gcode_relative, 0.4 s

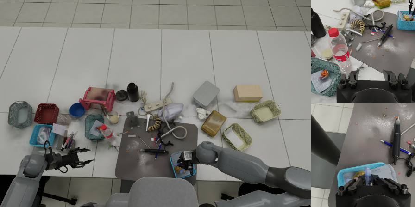R 257 -146 93, -5 34 -94, 99 15 0, 16. L 279 340 189, 33 -62 -71, -89 -46 0, 59. Camera 73 -24 1303, 43 1 -90, 3 -100 0

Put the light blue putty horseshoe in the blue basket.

T1 G91 G1 X-1.0 Y2.7 Z-24.4 A0.1 B-0.1 C0.0 S29.4
T2 G91 G1 X0.0 Y0.0 Z0.0 A0.0 B0.0 C0.0 S59.9
